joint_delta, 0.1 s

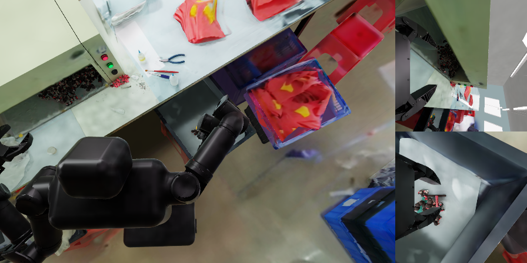R joints 92 -143 -18 -93 17 5 17, 284 -328 -255, -1 0 -100, 38 93 -1, 68. L joints 42 12 74 -141 39 37 -61, 261 451 196, 89 -34 -29, -36 -93 -1, 94. Camera 2 -260 1117, 24 -1 -97, -2 -100 0

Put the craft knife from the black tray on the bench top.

R505498500505503500496477
